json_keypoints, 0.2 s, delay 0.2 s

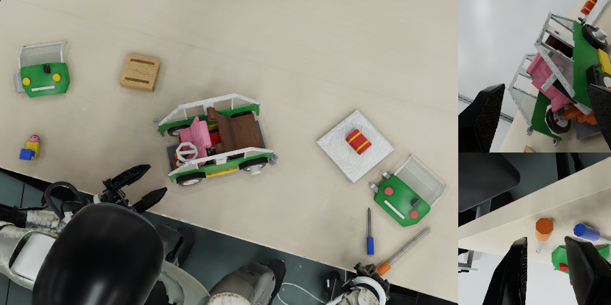R 190 -385 32, 52 -33 -78, 52 86 -2, 31. L 188 75 122, 79 -61 8, -24 -43 -87, 68. Camera 55 -128 928, 28 11 -95, 36 -93 0
{"right": {"points": [127.2, -345.3, 126.6, 176.9, -406.8, 32.9, 203.2, -363.5, 32.1]}, "left": {"points": [93.4, 147.5, 112.5, 177.7, 55.9, 83.6, 198.8, 93.4, 160.3]}}

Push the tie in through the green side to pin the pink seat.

{"right": {"points": [131.7, -350.7, 108.5, 187.5, -413.6, 19.4, 213.4, -371.0, 19.4]}, "left": {"points": [93.3, 147.4, 112.6, 177.6, 55.8, 83.5, 198.8, 93.4, 160.5]}}
